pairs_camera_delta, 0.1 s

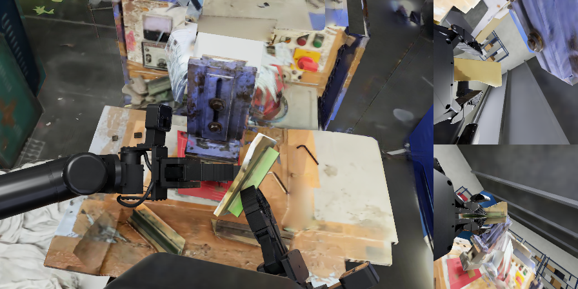R 57 83 671, -37 -89 27, 41 10 91, 6. L 53 46 666, 90 -3 -44, -44 -7 -90, 97. Camera 855, 6 -61 -79

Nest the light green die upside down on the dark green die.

R: position x=+0 y=+0 z=+0 rotation rx=+0.0 ry=+0.0 rz=+0.0 grip=-6 | L: position x=+1 y=-3 z=-2 rotation rx=+0.1 ry=-0.2 rz=-0.4 grip=-40
